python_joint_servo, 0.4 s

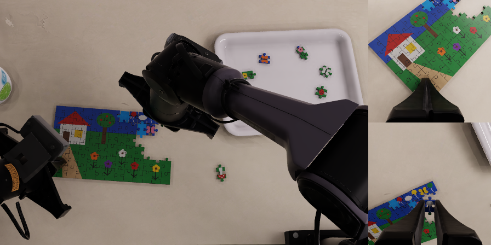R joints 50 115 -68 3 50 76, 229 -37 50, 1 0 -100, -48 -87 0, 13. L joints -50 84 -7 1 -14 -1, 150 136 15, 33 -41 -85, -74 -67 3, 0. Camera -6 4 836, 28 -9 -96, 2 -100 9
right.servo_j([0.880, 2.009, -1.184, 0.046, 0.870, 1.321])
right.gripper.move(0.013)
left.servo_j([-0.872, 1.468, -0.131, 0.025, -0.236, -0.022])
left.gripper.move(0.000)

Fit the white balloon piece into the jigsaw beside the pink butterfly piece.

right.servo_j([0.959, 2.059, -1.269, 0.053, 0.906, 1.133])
right.gripper.move(0.007)
left.servo_j([-0.867, 1.470, -0.126, 0.049, -0.208, -0.043])
